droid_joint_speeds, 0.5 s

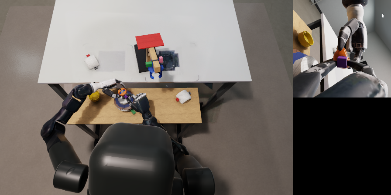R joints -21 1 42 30 -55 -14 -58, 412 84 97, 52 86 -3, 35 -17 92, 15, tips -1 93 167, 6 134 172, -6 102 117, -26 105 118, -44 107 116. L joints -37 41 -31 4 -11 11 -37, 436 110 101, -28 -81 -52, 95 -32 0, 46, tips -6 73 182, -5 139 187, 9 98 122, 27 101 123, 45 104 119. Camera 12 -37 1085, 37 1 -93, 4 -100 0

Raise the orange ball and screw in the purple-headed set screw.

[0.01, 0.02, -0.03, 0.00, 0.09, -0.04, 0.02, 1.00, 0.000, 0.000, 0.000, 0.000, 0.000, 0.000, 0.000, 0.000, 0.000, 0.000, 0.000, 0.000, 0.000, 0.000, 0.000, 0.00, 0.00, 0.00, 0.00, 0.00, 0.00, 0.01, 0.67, 0.000, 0.000, 0.000, 0.000, 0.000, 0.000, 0.000, 0.000, 0.000, 0.000, 0.000, 0.000, 0.000, 0.000, 0.000]
